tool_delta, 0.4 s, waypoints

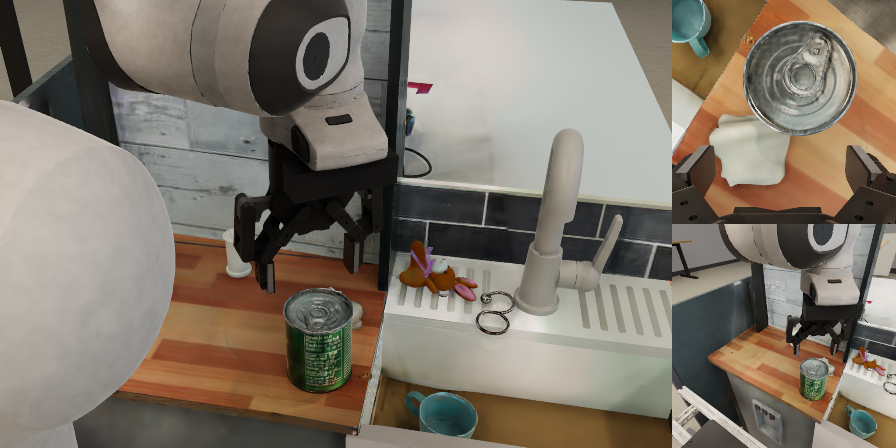R -25 418 565, -2 100 -1, -91 -2 -41, 80. Camera 639, 0 54 84, 100 0 0

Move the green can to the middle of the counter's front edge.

R551510470502500490505
